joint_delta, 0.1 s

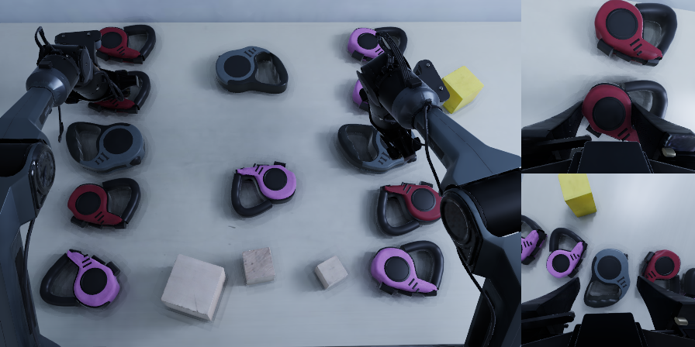R joints 19 120 -89 -22 63 99, 422 -250 94, 14 -31 -94, -95 -31 -4, 99. L joints 0 138 -103 1 39 -7, 543 307 24, 36 3 -93, 12 -99 1, 75. Camera 1 5 851, 40 -2 -92, 0 -100 2

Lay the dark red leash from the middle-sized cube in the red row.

R500500500500500500501 L502496506499486503459
